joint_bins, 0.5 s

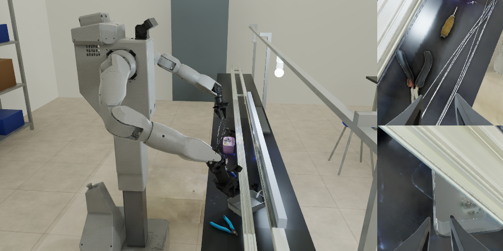R joints -40 -70 69 89 -48 -36 13, 574 -455 59, 40 9 -91, 59 -79 19, 23. L joints 48 75 -75 -76 35 4 53, 550 503 109, 22 -49 -85, -92 -40 -1, 37. Torso joints -153. Base. Head 0 57. Camera 489 -1790 880, -8 94 -34, 100 8 0

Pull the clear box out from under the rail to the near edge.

127 131 129 125 130 128 133 65 128 128 128 128 128 128 128 107 128 128 128 128 128 128
